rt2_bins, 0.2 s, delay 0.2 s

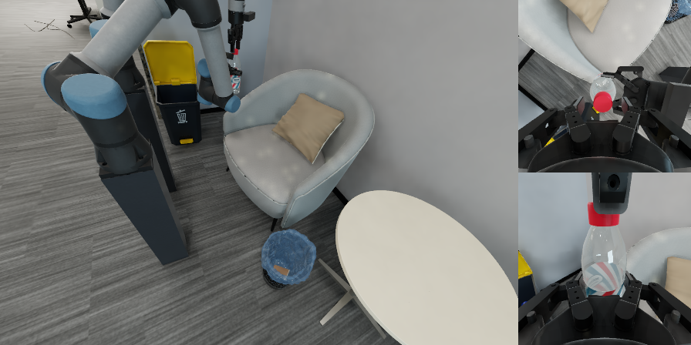R 524 288 780, 66 67 -35, 72 -70 1, 62. L 529 291 891, -1 -1 -100, -65 -76 1, 63. Camera 161 -823 1242, 33 59 -74, 92 -38 11

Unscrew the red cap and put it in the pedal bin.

0 128 128 128 128 128 128 186 128 128 128 128 128 129 116
